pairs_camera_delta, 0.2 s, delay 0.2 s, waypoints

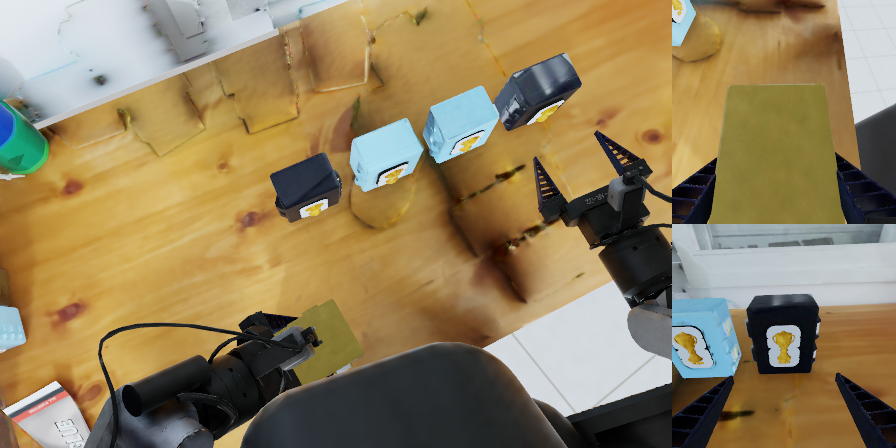R 351 -113 976, -39 -86 33, 92 -39 7, 103. L -34 179 929, 63 -19 76, 51 84 -21, 89. Camera 1016, 0 -18 -98

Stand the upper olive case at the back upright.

R: position x=+0 y=+0 z=+0 rotation rx=+0.0 ry=+0.0 rz=+0.1 grip=+1 | L: position x=-5 y=-5 z=-4 rotation rx=-10.4 ry=+3.5 rz=-8.6 grip=-21
